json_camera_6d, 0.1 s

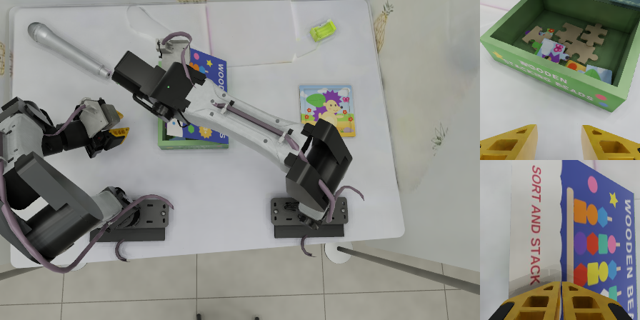R -131 -163 728, -7 -35 93, 100 -4 6, 0. L -278 -85 761, 68 -30 68, 47 88 -9, 29. Camera 859, 7 -16 -98
{"right": {"position": [-0.131, -0.163, 0.728], "rotation": [-0.016, -0.936, -0.350, 0.998, -0.038, 0.056], "gripper": 0.000}, "left": {"position": [-0.278, -0.085, 0.761], "rotation": [0.566, -0.380, -0.732, 0.473, 0.877, -0.090], "gripper": 0.029}}

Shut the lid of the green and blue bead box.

{"right": {"position": [-0.160, -0.157, 0.777], "rotation": [-0.001, -0.938, -0.347, 0.999, -0.013, 0.033], "gripper": 0.000}, "left": {"position": [-0.273, -0.079, 0.765], "rotation": [0.542, -0.398, -0.740, 0.482, 0.869, -0.114], "gripper": 0.030}}
